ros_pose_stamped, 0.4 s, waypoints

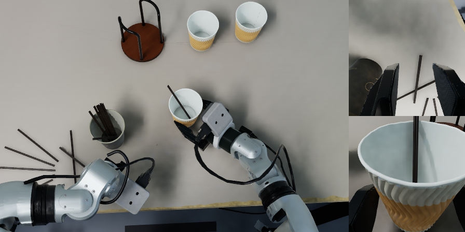R 379 -44 39, 60 76 -26, 79 -62 0, 62. L 227 117 61, 16 5 -99, -83 55 -10, 34. Camera 65 -18 939, 32 0 -95, 1 -100 0
right_pose: {position: {x: 0.3793, y: -0.0436, z: 0.0394}, orientation: {x: -0.713, y: -0.345, z: -0.549, w: 0.267}}
right_gripper: {position: 0.0621}
left_pose: {position: {x: 0.2272, y: 0.1172, z: 0.0614}, orientation: {x: -0.472, y: 0.878, z: -0.015, w: 0.082}}
left_gripper: {position: 0.0335}

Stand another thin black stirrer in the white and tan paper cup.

right_pose: {position: {x: 0.3794, y: -0.0438, z: 0.0395}, orientation: {x: -0.713, y: -0.345, z: -0.549, w: 0.267}}
right_gripper: {position: 0.0593}
left_pose: {position: {x: 0.2391, y: 0.1422, z: 0.0470}, orientation: {x: -0.457, y: 0.877, z: 0.056, w: 0.135}}
left_gripper: {position: 0.0324}
